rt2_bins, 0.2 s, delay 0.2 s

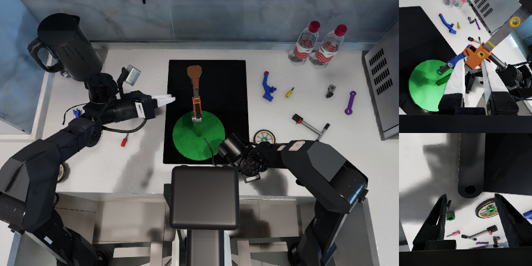R 264 -172 54, 26 -13 -96, 94 28 22, 56. L 405 62 271, 34 -88 -32, -62 -47 63, 18. Camera 74 -20 929, 32 0 -95, -4 -100 -1

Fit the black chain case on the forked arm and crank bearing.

0 130 127 120 127 128 129 112 128 128 128 128 128 128 212
